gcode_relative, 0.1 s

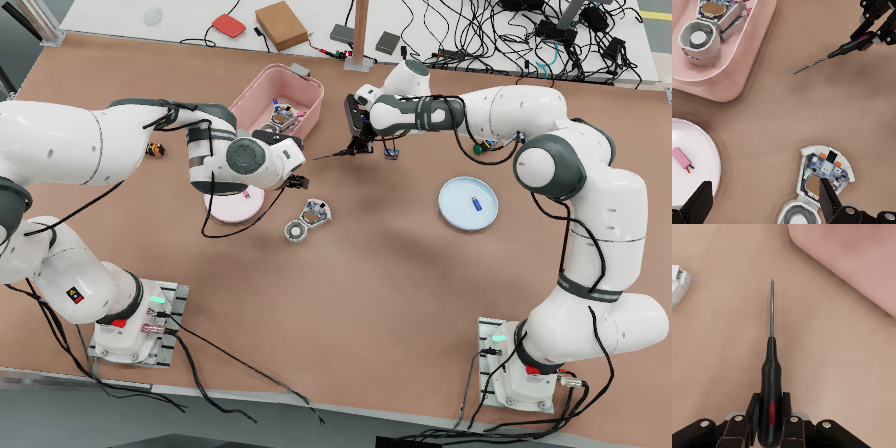R 548 -21 73, -11 41 -91, 96 29 1, 21. L 343 155 186, 39 -4 -92, -11 -99 0, 86. Camera -184 -28 1122, 41 3 -91, 10 -99 2

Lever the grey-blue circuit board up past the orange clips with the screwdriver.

T1 G91 G1 X0.4 Y6.7 Z-0.3 A0.7 B0.0 C-9.5 S0.0
T2 G91 G1 X25.2 Y10.5 Z2.2 A0.3 B0.9 C0.8 S86.3
